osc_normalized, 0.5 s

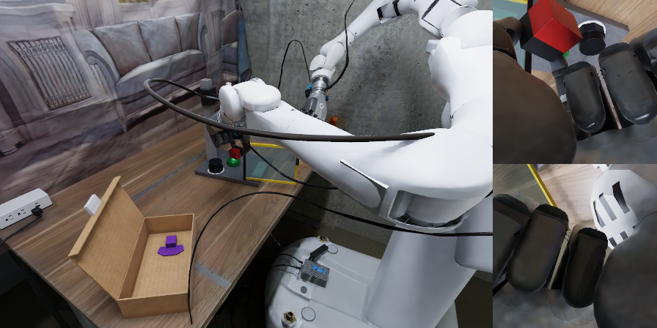R 374 -106 127, 46 21 -86, 36 -93 -3, 89, tips -56 -110 234, -56 -220 234, -13 -141 136, 7 -140 130, 21 -146 122. L 460 235 190, -12 -14 -98, 97 -21 -9, 27, tips -59 152 218, -60 189 219, -25 149 130, -6 151 126, 10 156 118. Camera 98 807 546, 44 -74 -51, -86 -51 0

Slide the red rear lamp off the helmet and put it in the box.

[0.034, 0.007, -0.030, -0.085, 0.162, 0.009, -0.96, 0.000, 0.000, 0.000, 0.000, 0.000, 0.000, 0.000, 0.000, 0.000, 0.000, 0.000, 0.000, 0.000, 0.000, 0.000, 0.018, 0.328, -0.107, -0.032, 0.030, 0.241, 0.56, 0.000, 0.000, 0.000, 0.000, 0.000, 0.000, 0.000, 0.000, 0.000, 0.000, 0.000, 0.000, 0.000, 0.000, 0.000]
